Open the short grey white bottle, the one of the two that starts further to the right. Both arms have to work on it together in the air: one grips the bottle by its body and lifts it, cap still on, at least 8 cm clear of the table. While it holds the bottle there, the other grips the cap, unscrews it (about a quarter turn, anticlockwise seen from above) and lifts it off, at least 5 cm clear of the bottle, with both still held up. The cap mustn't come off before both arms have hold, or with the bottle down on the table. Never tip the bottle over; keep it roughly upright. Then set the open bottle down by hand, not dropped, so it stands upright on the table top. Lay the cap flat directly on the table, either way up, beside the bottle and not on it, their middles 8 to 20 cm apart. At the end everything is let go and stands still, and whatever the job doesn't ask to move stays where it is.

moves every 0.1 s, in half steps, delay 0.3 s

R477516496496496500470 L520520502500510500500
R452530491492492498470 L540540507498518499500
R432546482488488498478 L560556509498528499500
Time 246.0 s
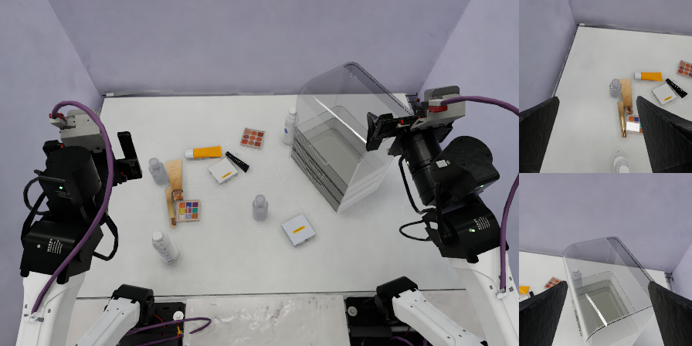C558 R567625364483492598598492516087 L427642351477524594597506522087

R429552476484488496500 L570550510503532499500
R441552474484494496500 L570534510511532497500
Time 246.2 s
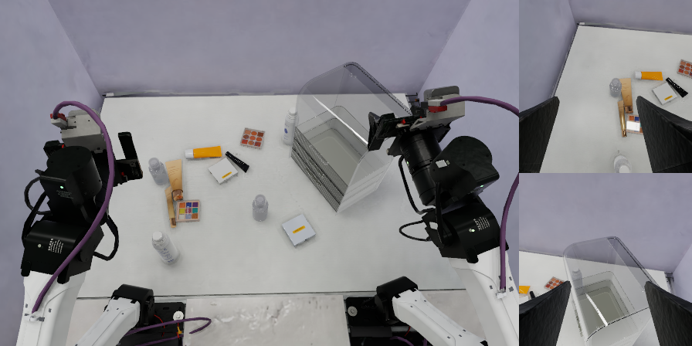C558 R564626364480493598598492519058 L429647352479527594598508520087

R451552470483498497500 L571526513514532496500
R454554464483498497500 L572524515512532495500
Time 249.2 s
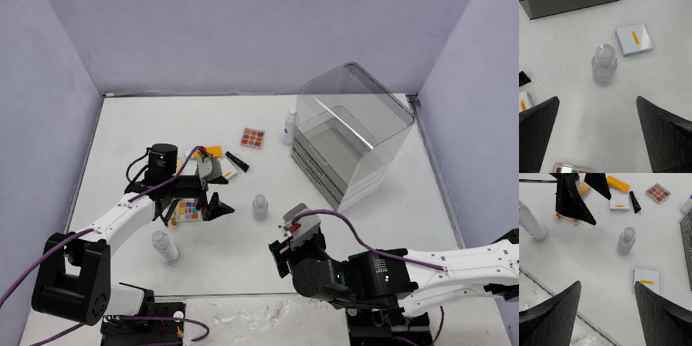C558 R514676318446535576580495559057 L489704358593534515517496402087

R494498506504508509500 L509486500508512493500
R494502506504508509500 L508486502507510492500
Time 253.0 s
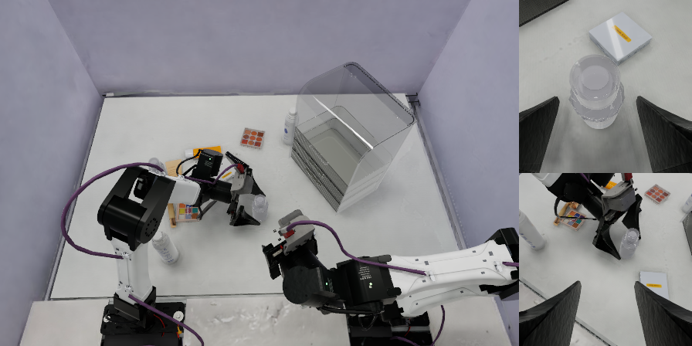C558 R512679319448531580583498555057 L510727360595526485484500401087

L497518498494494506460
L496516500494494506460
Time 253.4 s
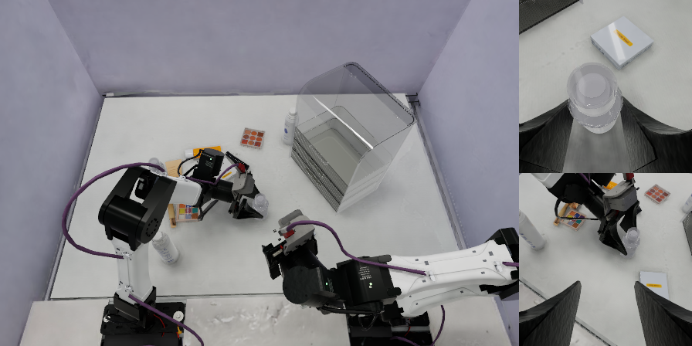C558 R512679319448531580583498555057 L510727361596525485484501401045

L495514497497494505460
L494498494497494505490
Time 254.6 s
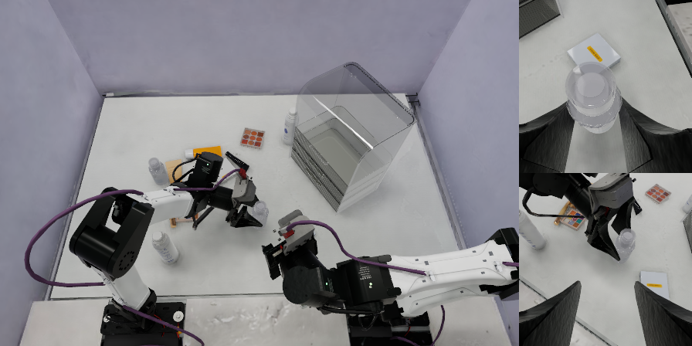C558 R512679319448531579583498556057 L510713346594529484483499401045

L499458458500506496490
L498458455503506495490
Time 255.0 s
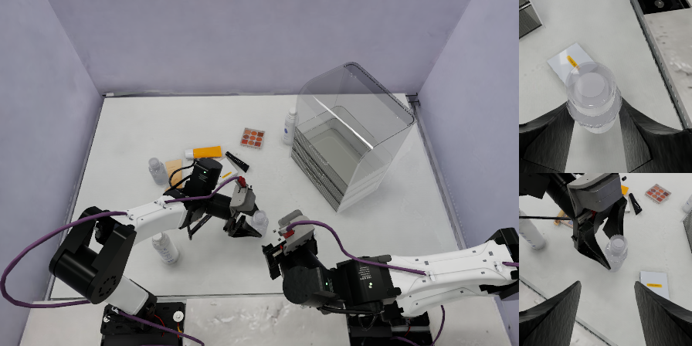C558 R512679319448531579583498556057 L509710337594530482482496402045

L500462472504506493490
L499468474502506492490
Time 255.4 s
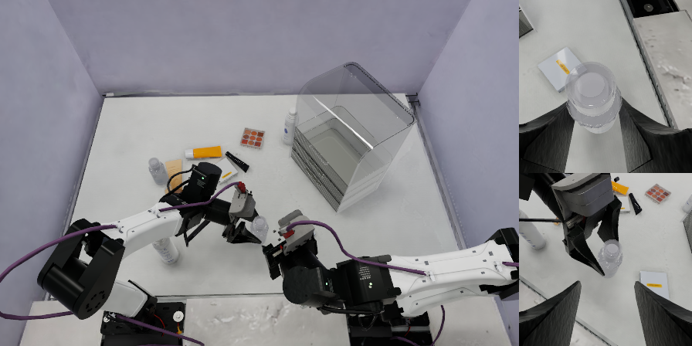C558 R512679319448531579583498556057 L509707333593530481481496402045

L501462473505506491490
L501464478505506491490
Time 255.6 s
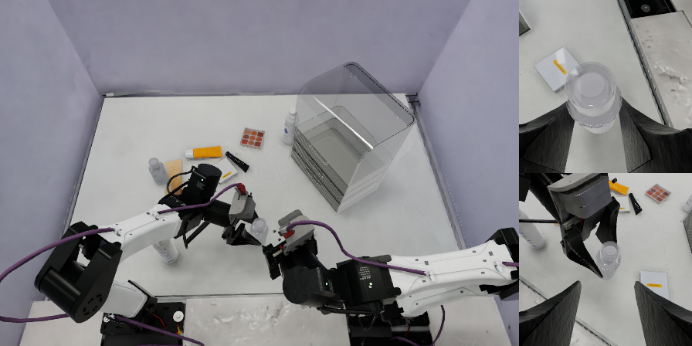C558 R512679319448531579583498556057 L509707332593530480481496402045

L500470484505504491490
L500472491505504491490
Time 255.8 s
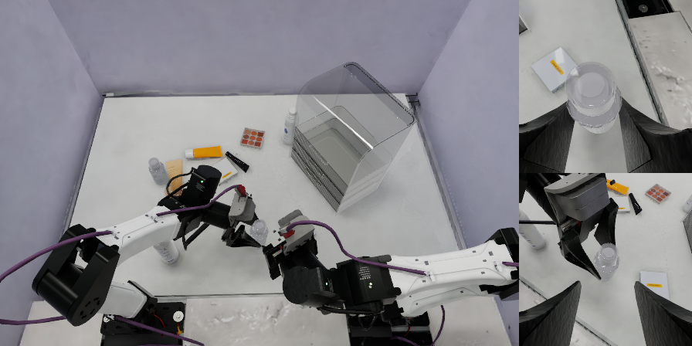C558 R512679319448531579583498556057 L509706330593530480480496402045

L500472491505504491490
L501468494508506491490
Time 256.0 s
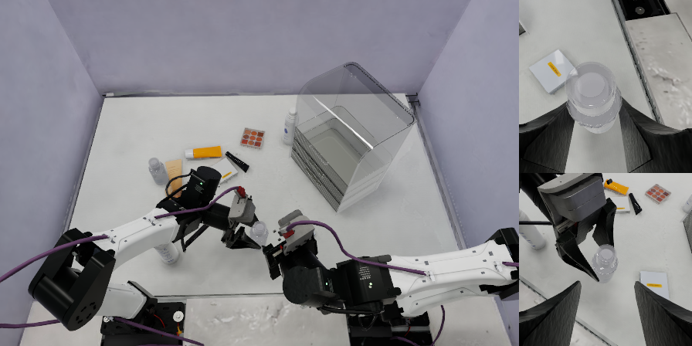C558 R512679319448531579583498556057 L509706330593530480481495402045

L503468495508506491490
L503470495508506491490
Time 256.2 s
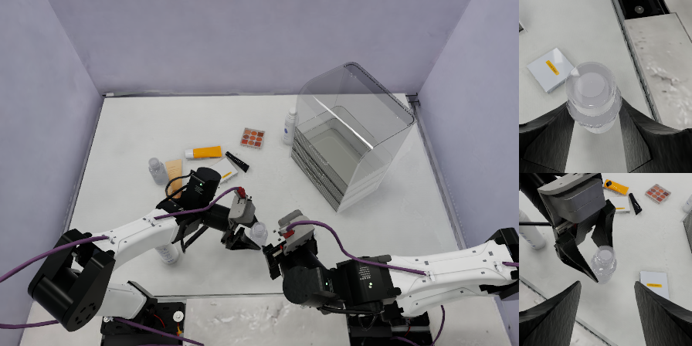C558 R512679319448531579583498556057 L509706329593531480481494402045

L503478495505506491490
L503486495503506495490
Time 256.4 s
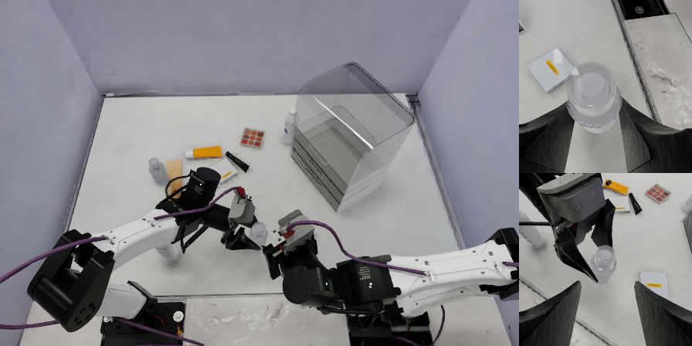C558 R512679319448531579583497556057 L509705329593530481481496402045

L502490497502504497490
L503492499
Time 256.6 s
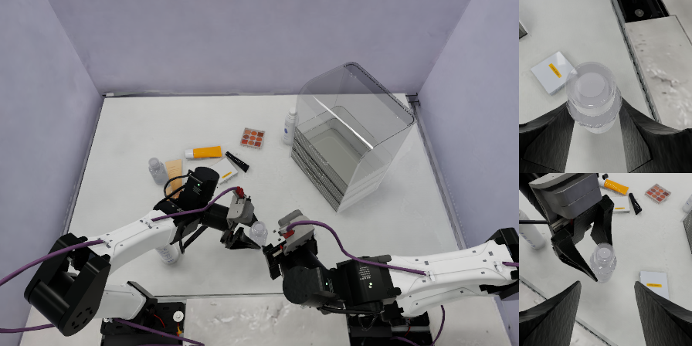C558 R512679319448531579583497556057 L509704329594529481481497402045

L503494499
L502494501
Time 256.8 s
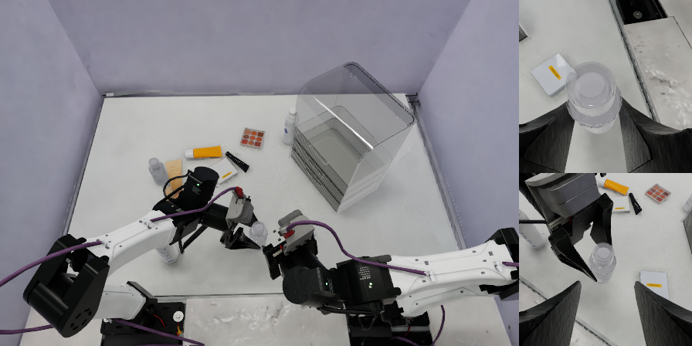C558 R512679319448531579583497556057 L509703329594529480480497402045

L502494501
L503496502
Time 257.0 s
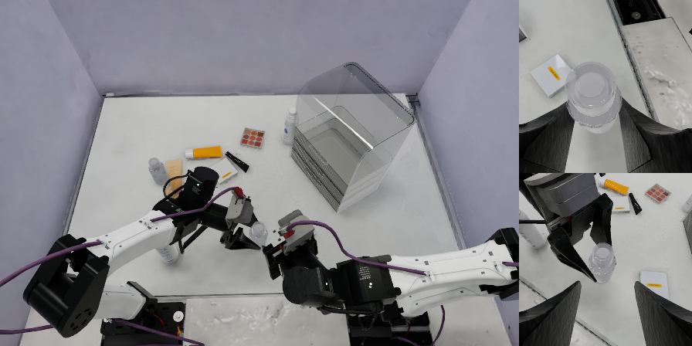C558 R512679319448531579583497556057 L509703328594528479479497402045

L503496502
L501498503
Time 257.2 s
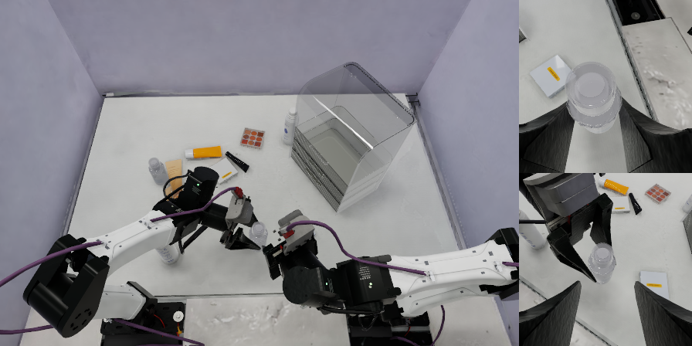C558 R512679319448531579583497556057 L509703328594528479479498402045

L501498503
L502498505
L500498504
L501498503
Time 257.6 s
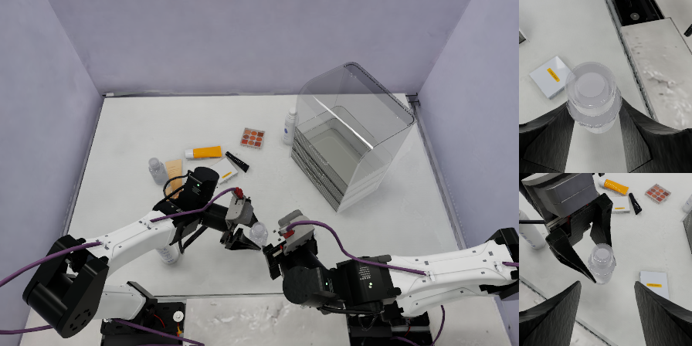C558 R512679319448531579583498556057 L509703328594528479478498402045

L501498503
R493504505500504500500 L501498503
R487508511498506499500 L500498504
R478514518497512501500 L501498503
R472516525499518502500
R469512531499522506500
R466500531499524511500
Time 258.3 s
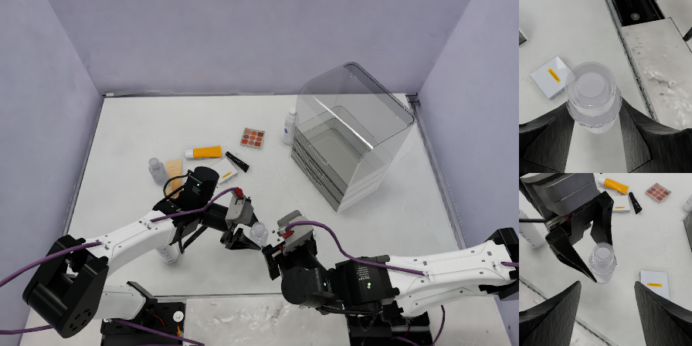C558 R511682320450533580584495554057 L509702328594528479478498402045

R467486534500526516500
R468476537502528517500
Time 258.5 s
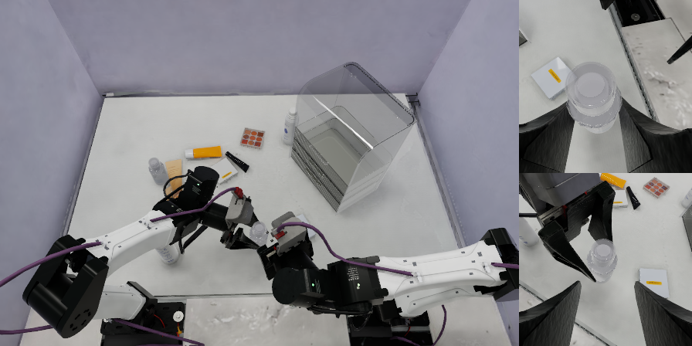C558 R510686321453535581585493552057 L509702328594528479478499402045

R472476537504528518500
R478480536503526515500
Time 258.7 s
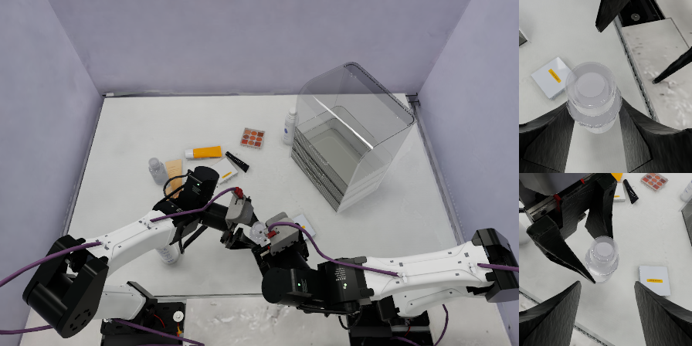C558 R508688322456537582587493549057 L509702328594528479478499402045

R485478531505520512500
R488478530505516512500
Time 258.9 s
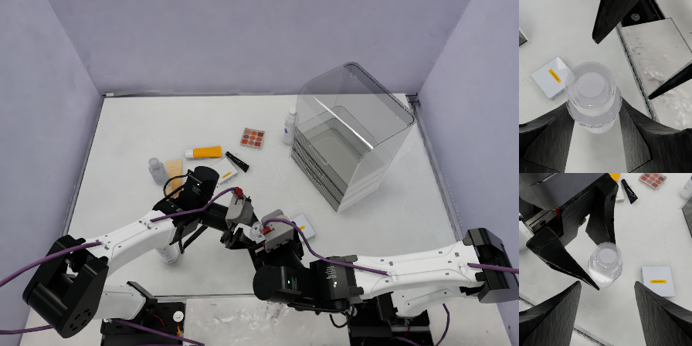C558 R506689324460537584590495544057 L509702328594528479479499402045

R485480531505514512500
R484480532505512512500 L500498496
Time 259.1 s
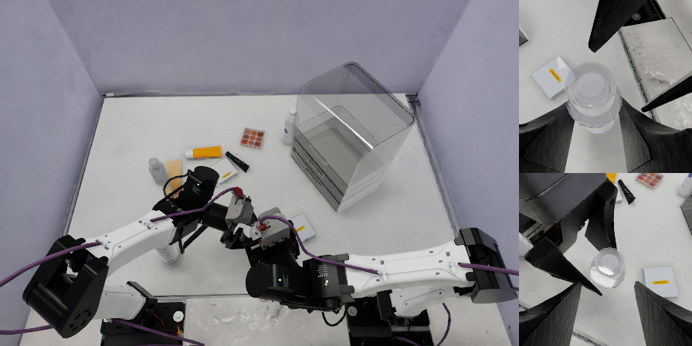C558 R506689325462537585590495542057 L509703329594528480480499402045

R480482535505512512500 L501498494
R478484538504512514500 L503496490498506496490
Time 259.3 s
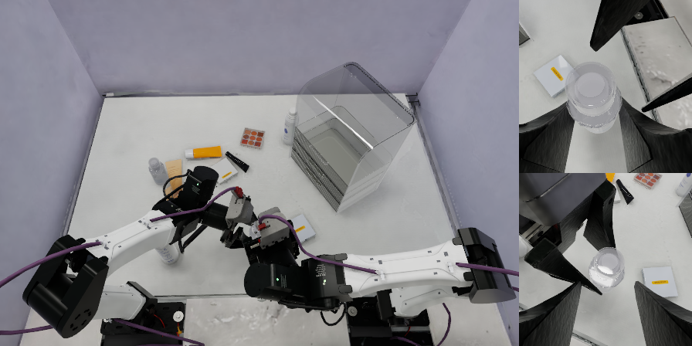C558 R506689325463537585591495542057 L509703330594529481480499402045

R478484536504510514500 L504496489498506496490
R478484531504510514500 L504494484498508496490
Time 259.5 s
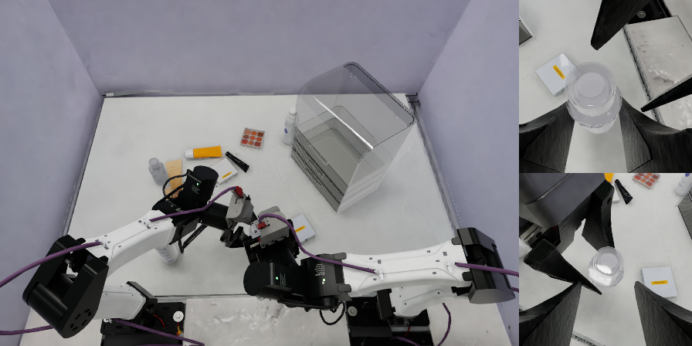C558 R506690326464537586591495541057 L509703330594529482482500402045

R477484524504508514500 L505494482496510495490
R475488511503502511500 L503496486498508496490
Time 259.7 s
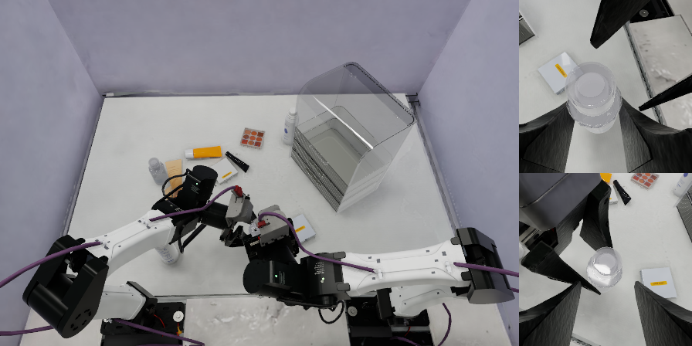C558 R506690327465536586592494540057 L508703331594530483483500402045

R477488508503502511500
R478490506501500510500 L499502506
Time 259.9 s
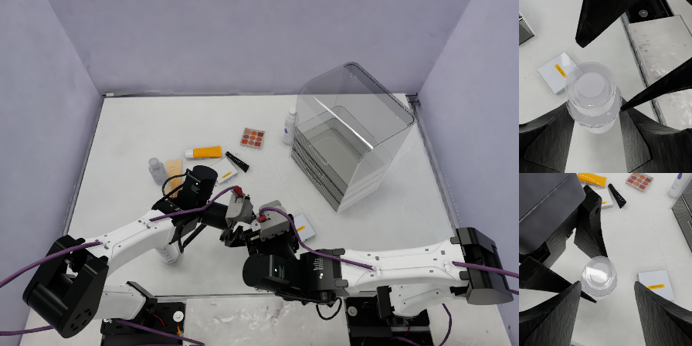C558 R506689330467535588593495537057 L509703329594528480480499402045

R479492504501500507500 L499504511
R481494501499498506500 L499504511
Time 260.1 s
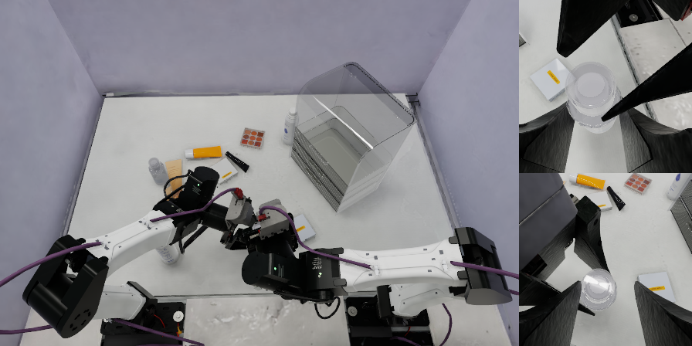C558 R506689330467534588593496536056 L509702327594527477476499403045

R483494497499496506500 L499504511
R485494494497496505500 L499504511
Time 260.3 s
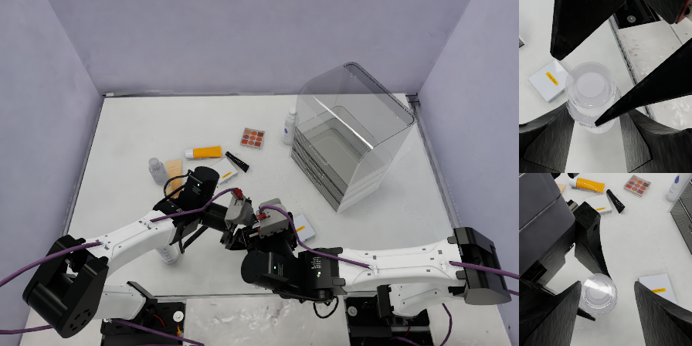C558 R505688331468533589594496535056 L509702327594527477476498403045

R485494494496496507500 L500504509
R488494493496496507500 L501504507
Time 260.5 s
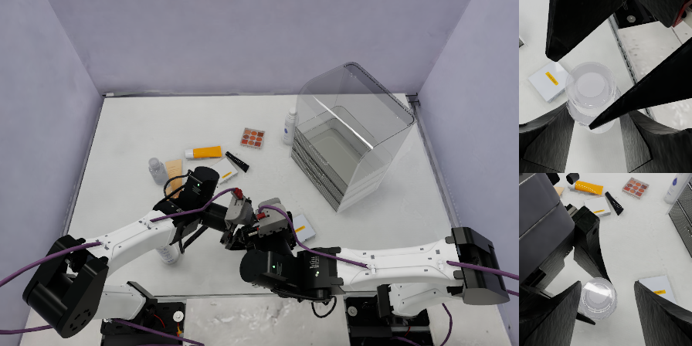C558 R505688332469532589594496534056 L509702327594527477476498403045

R488494493496498507500 L501504507
R490496494497498505500 L501504507
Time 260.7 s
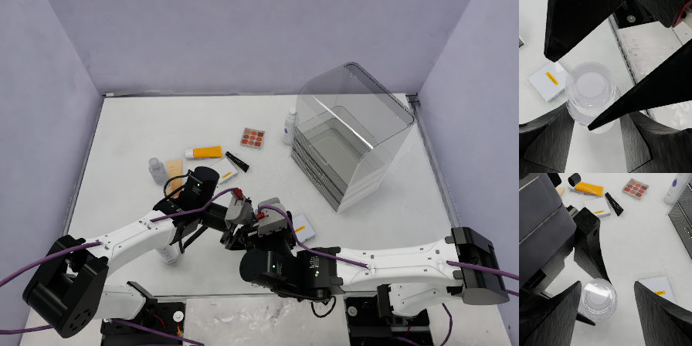C558 R505688332469532590594495534056 L509702327594527477476498403045

R490496494497498505500 L501504507
R490496494497496505500 L502504505
R490498494497496505500 L502504505
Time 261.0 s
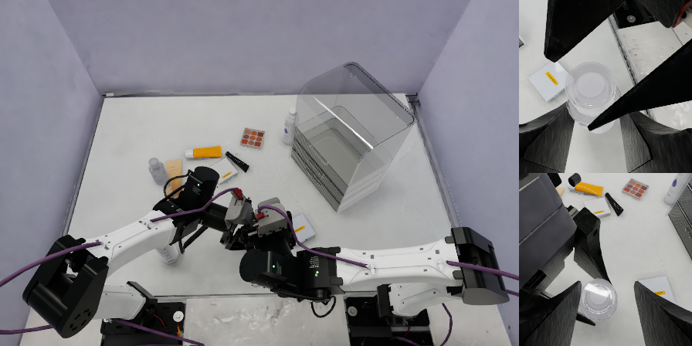C558 R505688332469532590594496534056 L509702327594527477476498403045

R490498494497496505500 L501504507
R490498494497496505500 L501502507
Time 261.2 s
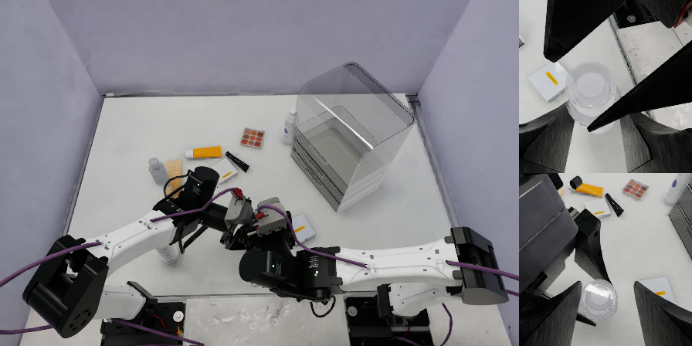C558 R505688332469532590594496534056 L509702327594527477477498403045

R491498495497496505500 L501504507
R490498494497496505500 L501504507
R490498494497496505500 L501504507
R491498492497496505500 L501502507
R491498492497496505500 L502502505
R492498493497496505500 L502502505
R491498492497496505460 L502502505
R491498492497496505460 L500502504
R496498495499498502460
R504500498501500498471
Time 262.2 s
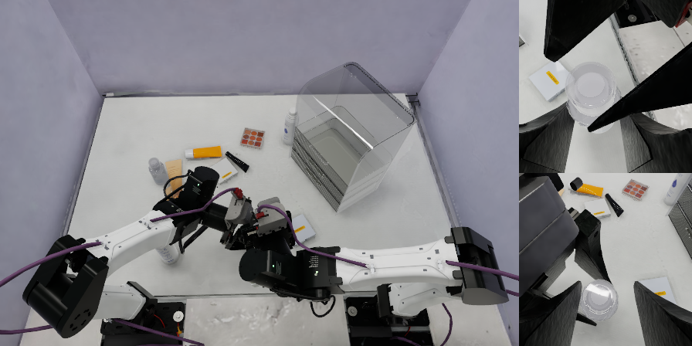C558 R503688332467532589593498536038 L509702328594527478477499403045

R504500498501500498471
R504500498501500498471
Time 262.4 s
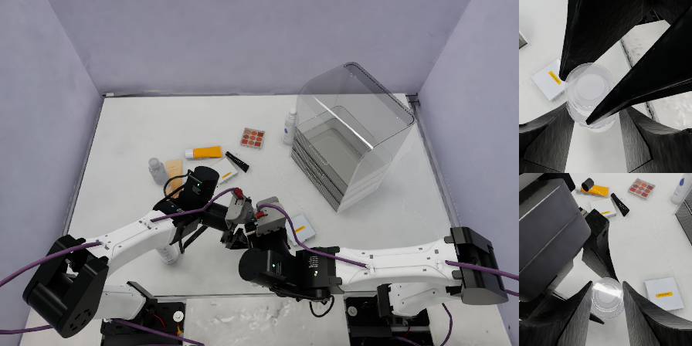C558 R503688332466532589593499536031 L509702328594527478477499403045

R504500498501492498490
R504500498501484498490
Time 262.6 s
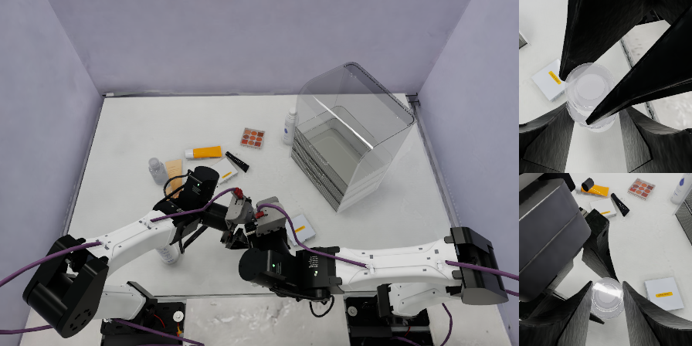C558 R503688332466532589593499536031 L509702328594527478477499403045

R502500497501468498490
R500500496500454500490
R498500495500444500490
R498500496503440499490
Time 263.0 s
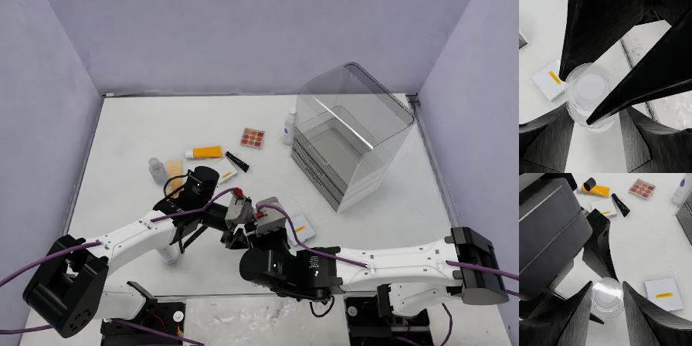C558 R503688331463532587592499539031 L509702328594527478477499403045

R498500496504438498490
R497500494506436497490
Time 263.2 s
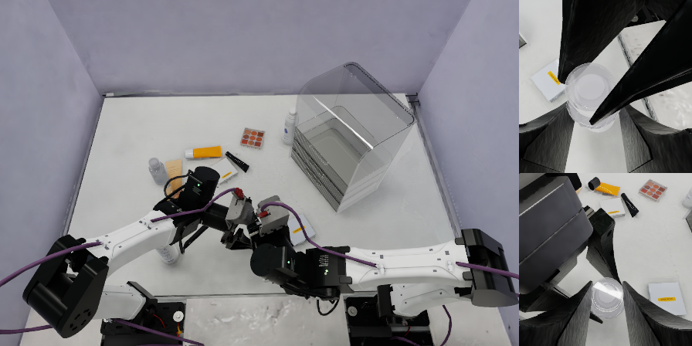C558 R503688331450533580585502553031 L510702328594527478477498403045

R497500494506436497490
R498500492508436498490
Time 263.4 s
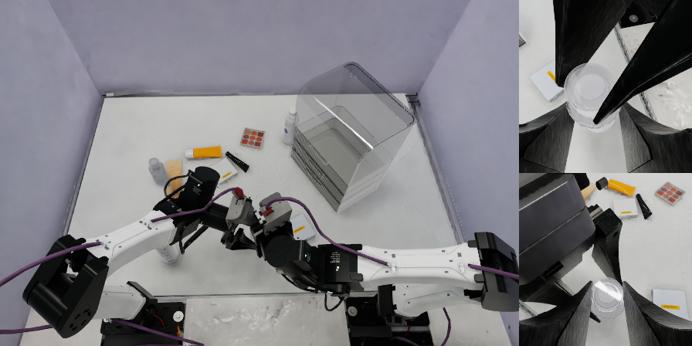C558 R502688331439533572577502564031 L510702328594527478478498402045

R499500490507436499490
R500500488507436499490
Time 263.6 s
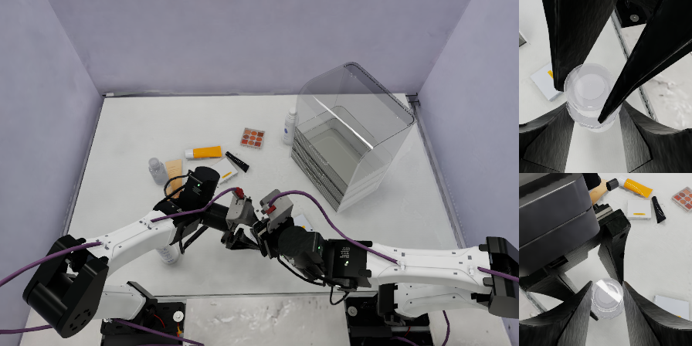C558 R502688331432534565570503572031 L510702328594528479478498402045

R500500488508436502490
R501502487508436502490
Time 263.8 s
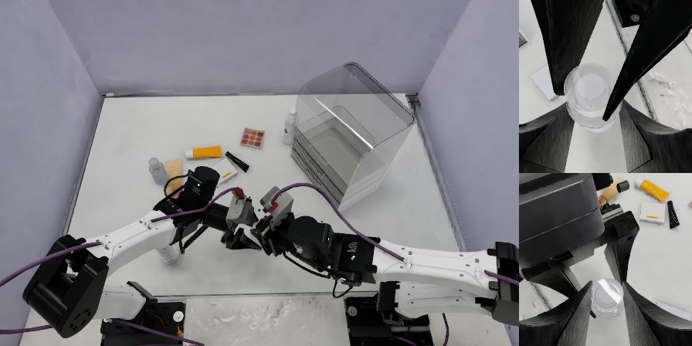C558 R502688330423534554559503581031 L510702328594528479478499402045

R502502485508436502490 L500500496
R502502485508436502490 L500502496
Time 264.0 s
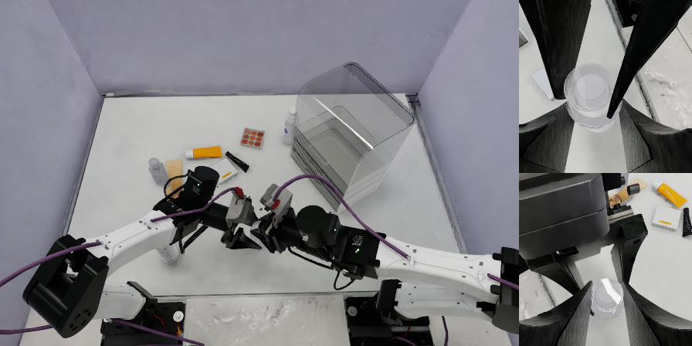C558 R501688330416535542546504589031 L509702329594528479479499402045

R503504486508436502490 L500504496
R502502488506436501490 L500502496
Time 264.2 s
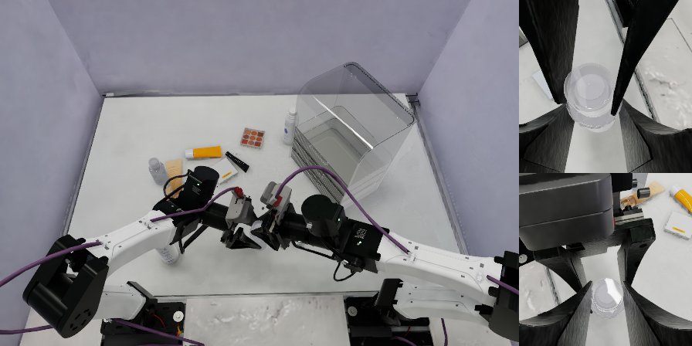C558 R501687330411533530533504594031 L509702329594527479478499402045

R502500488506438501490
R504498489506438501490
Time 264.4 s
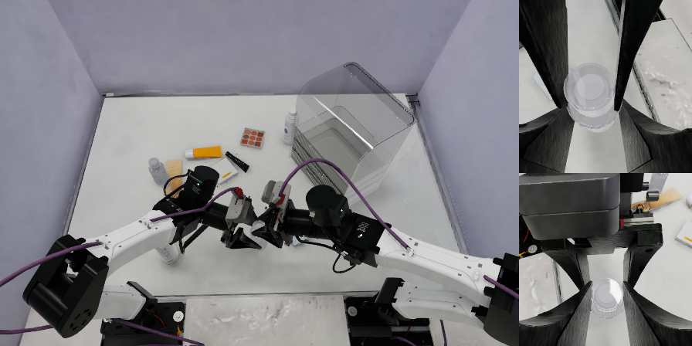C558 R501688329407532517519504598031 L509702329594528479478499402045

R507498488507438504490
R510500487508438502490
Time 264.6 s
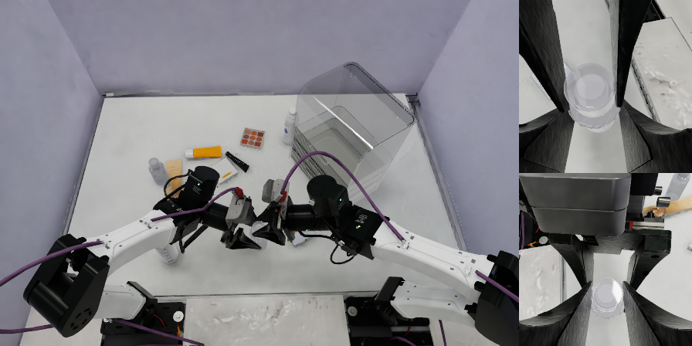C558 R501688328405532503505505600031 L509703329594528479478499402045

R510500490508446502490
R510498490508456502490 L502498497
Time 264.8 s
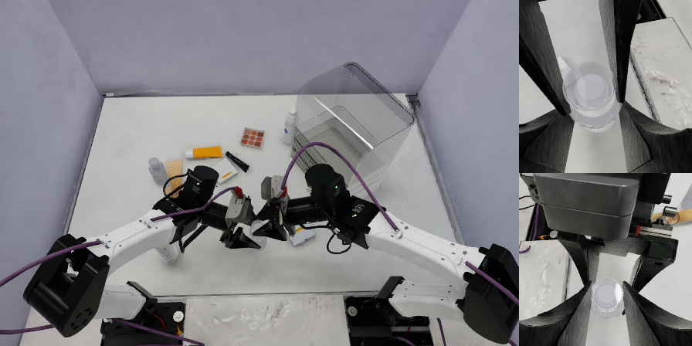C558 R501687328405531489491506599031 L509703329594528479479499402045

R511488493507470504490
R510478494507482504490
